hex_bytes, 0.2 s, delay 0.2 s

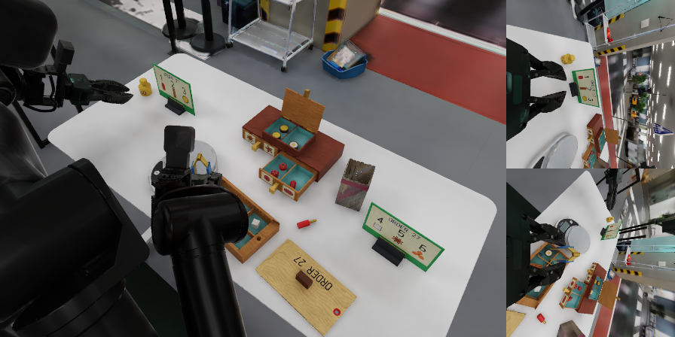R -119 654 533, 8 63 77, 99 -1 -10, 41. L -378 699 887, 75 47 47, 54 0 -84, 29. Camera 805, 0 76 65, 100 0 0

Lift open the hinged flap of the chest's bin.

76680487D800800800987800800800800800800AEC
